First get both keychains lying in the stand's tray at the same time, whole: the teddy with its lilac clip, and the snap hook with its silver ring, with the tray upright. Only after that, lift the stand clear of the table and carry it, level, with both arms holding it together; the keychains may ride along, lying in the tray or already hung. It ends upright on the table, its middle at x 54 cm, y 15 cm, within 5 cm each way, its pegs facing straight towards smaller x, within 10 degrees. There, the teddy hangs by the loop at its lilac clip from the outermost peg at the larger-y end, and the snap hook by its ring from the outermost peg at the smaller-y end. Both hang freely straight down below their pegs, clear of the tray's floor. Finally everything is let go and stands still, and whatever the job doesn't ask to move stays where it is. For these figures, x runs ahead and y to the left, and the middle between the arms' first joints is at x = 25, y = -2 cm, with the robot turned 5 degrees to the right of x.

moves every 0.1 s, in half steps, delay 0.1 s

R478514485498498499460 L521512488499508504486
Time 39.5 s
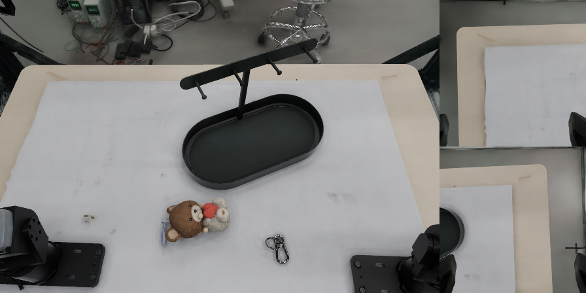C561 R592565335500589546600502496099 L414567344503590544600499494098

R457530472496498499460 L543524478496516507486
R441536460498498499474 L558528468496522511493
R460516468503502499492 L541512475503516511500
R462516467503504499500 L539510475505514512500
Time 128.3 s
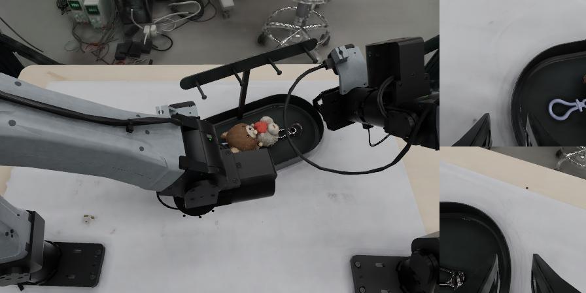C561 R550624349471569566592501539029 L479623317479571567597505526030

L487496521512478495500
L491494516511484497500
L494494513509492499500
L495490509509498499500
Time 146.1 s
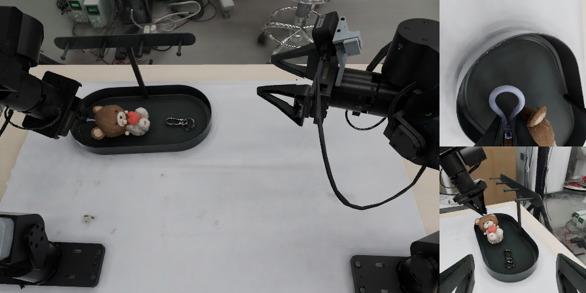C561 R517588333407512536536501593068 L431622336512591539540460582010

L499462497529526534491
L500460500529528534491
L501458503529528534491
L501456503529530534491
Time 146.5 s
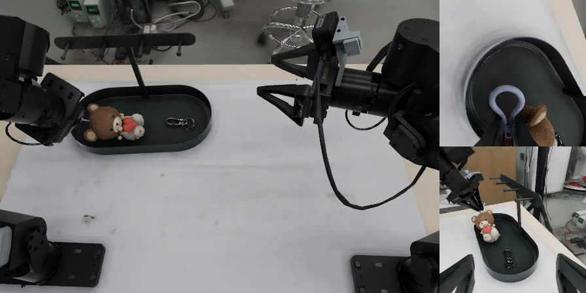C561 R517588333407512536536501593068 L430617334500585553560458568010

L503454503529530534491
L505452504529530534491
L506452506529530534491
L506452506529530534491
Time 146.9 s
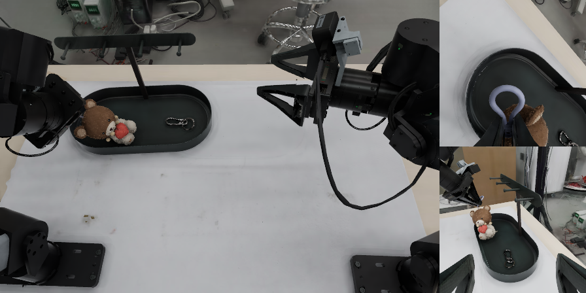C561 R517588333407512536536501593068 L430612334494577564574461554010

L508452507528530536491
L509450505528530536491
L509450505528530536491
L509450505528530538491
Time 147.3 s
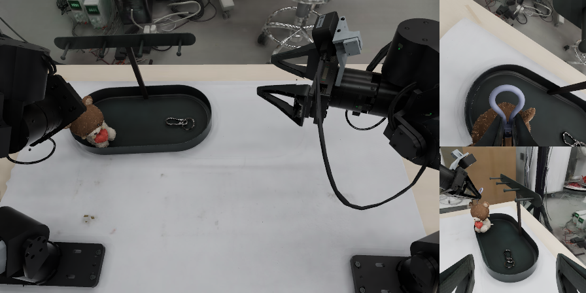C561 R517588333407512536536501593068 L431605335492564576587468537010

L510452503526530538491
L511452504525530539491
L512456508525532539491
L513460512527532540491
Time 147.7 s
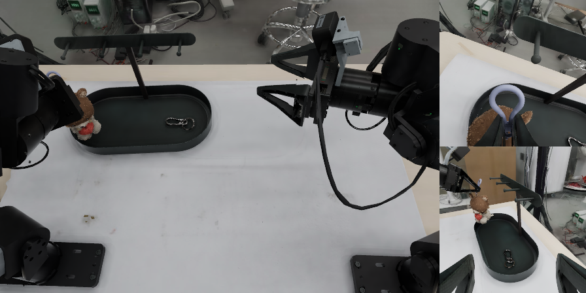C561 R517588333407512536536501593068 L431597336492546588596481519009

L510478514520528536491
L510490514514524529492
L512494516509522524492
L514492517509524519492
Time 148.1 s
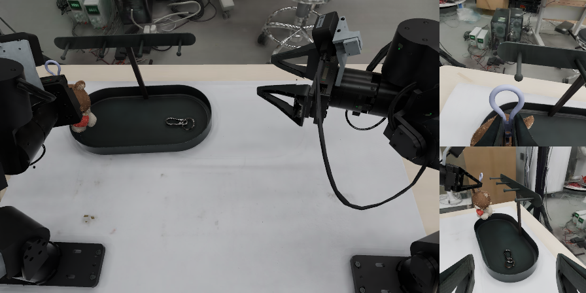C561 R517588333407512536536501593068 L431595338493536593599495509009

L517492514507524517492
L520492509505520510492
L522490505503518505492
L520488504502514501492
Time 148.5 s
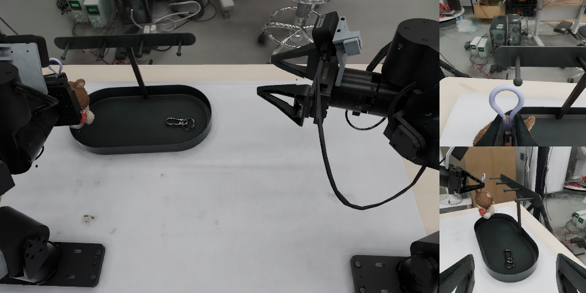C561 R517588333407512536536501593068 L431596340495533594600502504009

L518486503503512499492
L518486503503512497492
L514486502503508497492
L510488501503506497492
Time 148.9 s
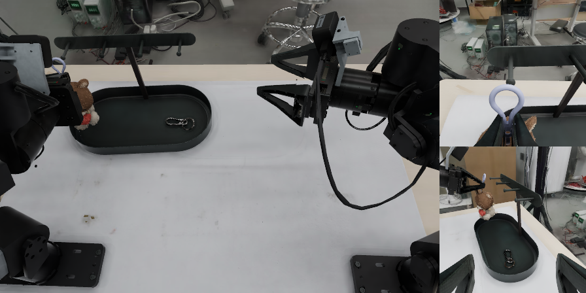C561 R517588333407512536536501593068 L432596340498533594600503501009

L506488502
L504488501
L501490503
L499490502
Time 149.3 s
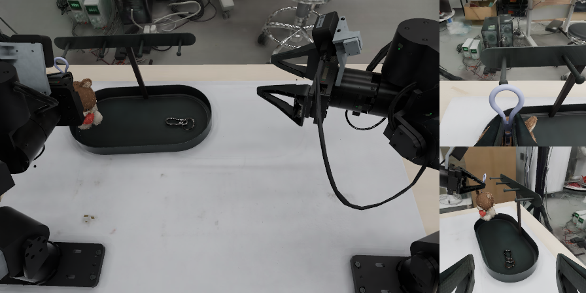C561 R517588333407512536536501593068 L433595340501533594600502498009

L497490501
L497492501
L499492502
L500492500
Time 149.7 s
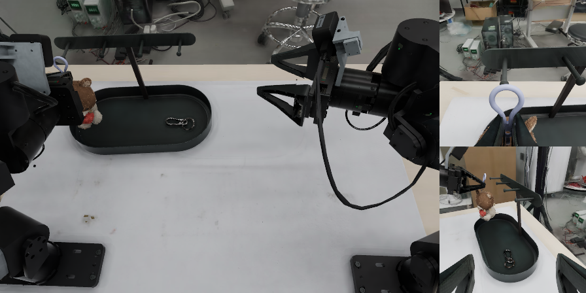C561 R517588333407512536536501593068 L433595340501533595600502499009

L500492500
L500494500
hold
hold
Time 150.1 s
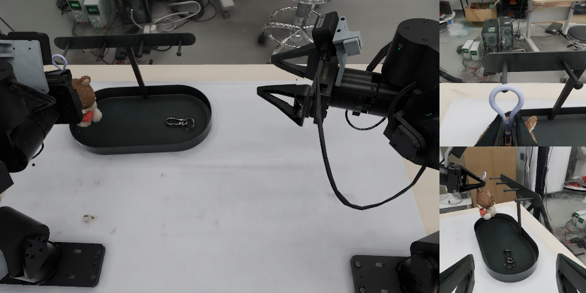C561 R517588333407512536536501593068 L433594340501532595600501499009

hold
L499504504
L497508510
L496512513
L496520513
L500524508495502503492
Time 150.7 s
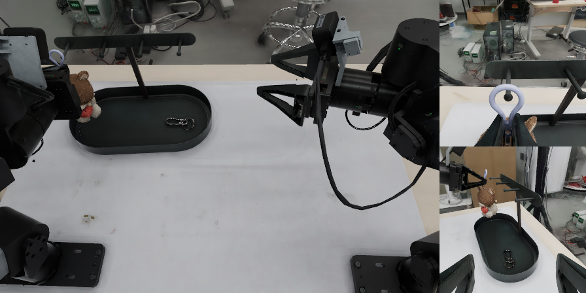C561 R517588333407512536536501593068 L432593342500530596600500500009

L503524503492504504492
L502524501492504504492
L502522501495502503492
L503522499495502503492
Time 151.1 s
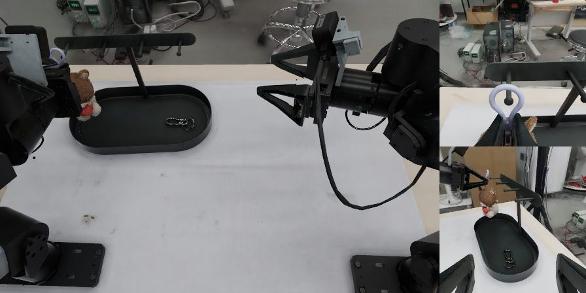C561 R517588333407512536536501593068 L432593343500530595600501500009

L503522499495502503492
L501520498
L501520498
L501518498
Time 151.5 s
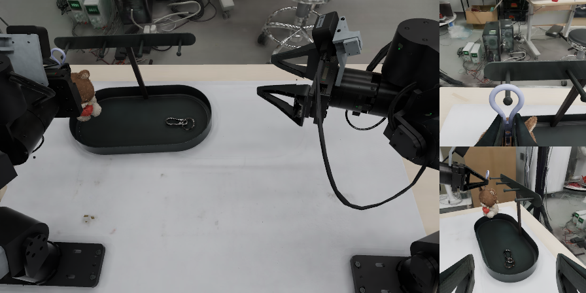C561 R517588333407512536536501593068 L432594343501531595600501499009

L498514499
L498508499
hold
hold
